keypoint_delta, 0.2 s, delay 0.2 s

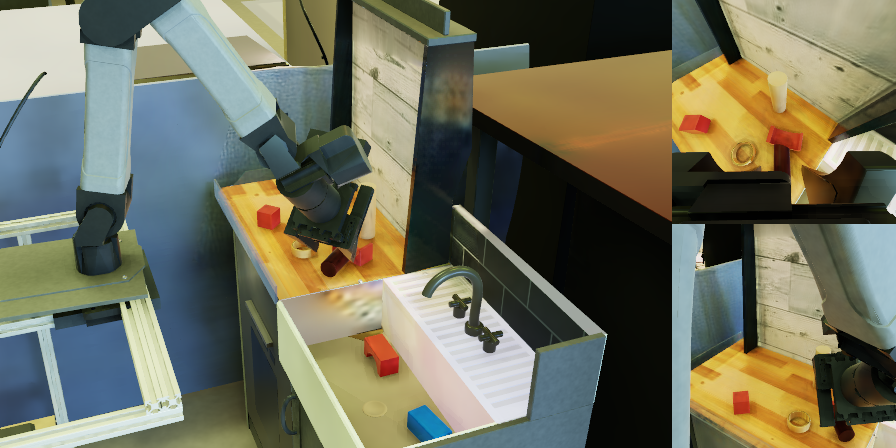R -5 632 1073, 33 71 62, 88 0 -47, 61. Camera 761, 0 48 88, 100 0 0

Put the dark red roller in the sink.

R501518500501499499493502503
